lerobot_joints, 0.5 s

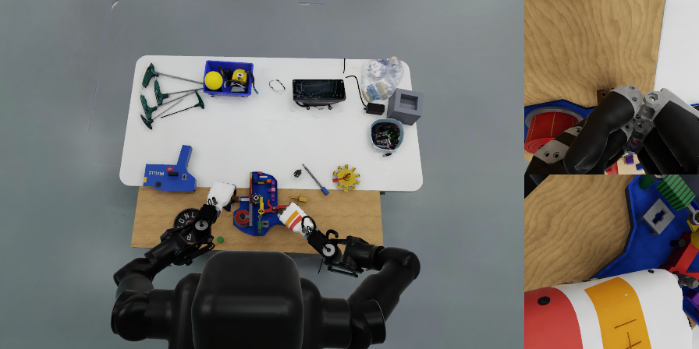R joints 35 -28 -11 83 -135 -23 -26, 297 -110 4, -5 31 -95, 69 70 19, 0, tips -40 137 180, -45 163 201, -46 125 145, -65 132 133, -87 137 128. L joints -15 9 -36 -81 131 -7 34, 372 86 34, 5 -46 -89, 99 -12 11, 21, tips 36 109 196, 39 167 208, 41 119 149, 61 124 139, 84 127 136. Camera 79 -25 1306, 29 1 -96, 4 -100 0
{"right_j1.pos": 35.4, "right_j2.pos": -27.8, "right_j3.pos": -10.9, "right_j4.pos": 83.1, "right_j5.pos": -134.9, "right_j6.pos": -22.6, "right_j7.pos": -26.2, "right_grip.pos": 0, "right_thumb_x.pos": -39.6, "right_thumb_y.pos": 136.9, "right_thumb_z.pos": 179.8, "right_index_x.pos": -44.6, "right_index_y.pos": 163.3, "right_index_z.pos": 200.8, "right_middle_x.pos": -46.5, "right_middle_y.pos": 125.5, "right_middle_z.pos": 144.7, "right_ring_x.pos": -65.0, "right_ring_y.pos": 131.6, "right_ring_z.pos": 132.7, "right_little_x.pos": -87.2, "right_little_y.pos": 136.7, "right_little_z.pos": 128.1, "left_j1.pos": -15.2, "left_j2.pos": 8.7, "left_j3.pos": -36.1, "left_j4.pos": -81.4, "left_j5.pos": 131.3, "left_j6.pos": -7.1, "left_j7.pos": 34.0, "left_grip.pos": 21, "left_thumb_x.pos": 36.3, "left_thumb_y.pos": 109.3, "left_thumb_z.pos": 196.2, "left_index_x.pos": 38.8, "left_index_y.pos": 166.5, "left_index_z.pos": 207.9, "left_middle_x.pos": 41.2, "left_middle_y.pos": 118.9, "left_middle_z.pos": 149.1, "left_ring_x.pos": 61.3, "left_ring_y.pos": 124.0, "left_ring_z.pos": 139.2, "left_little_x.pos": 84.3, "left_little_y.pos": 126.8, "left_little_z.pos": 136.3}

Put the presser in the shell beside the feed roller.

{"right_j1.pos": 35.4, "right_j2.pos": -27.6, "right_j3.pos": -11.2, "right_j4.pos": 83.1, "right_j5.pos": -134.8, "right_j6.pos": -22.1, "right_j7.pos": -26.0, "right_grip.pos": 0, "right_thumb_x.pos": -39.6, "right_thumb_y.pos": 136.7, "right_thumb_z.pos": 179.9, "right_index_x.pos": -44.7, "right_index_y.pos": 163.0, "right_index_z.pos": 200.7, "right_middle_x.pos": -46.5, "right_middle_y.pos": 125.5, "right_middle_z.pos": 144.7, "right_ring_x.pos": -65.0, "right_ring_y.pos": 131.6, "right_ring_z.pos": 132.7, "right_little_x.pos": -87.3, "right_little_y.pos": 136.7, "right_little_z.pos": 128.2, "left_j1.pos": -15.5, "left_j2.pos": 6.9, "left_j3.pos": -35.7, "left_j4.pos": -80.4, "left_j5.pos": 131.9, "left_j6.pos": -6.9, "left_j7.pos": 34.8, "left_grip.pos": 0, "left_thumb_x.pos": 36.3, "left_thumb_y.pos": 108.8, "left_thumb_z.pos": 196.2, "left_index_x.pos": 38.8, "left_index_y.pos": 166.5, "left_index_z.pos": 207.9, "left_middle_x.pos": 41.1, "left_middle_y.pos": 119.0, "left_middle_z.pos": 148.9, "left_ring_x.pos": 61.3, "left_ring_y.pos": 124.0, "left_ring_z.pos": 139.2, "left_little_x.pos": 84.3, "left_little_y.pos": 126.8, "left_little_z.pos": 136.3}
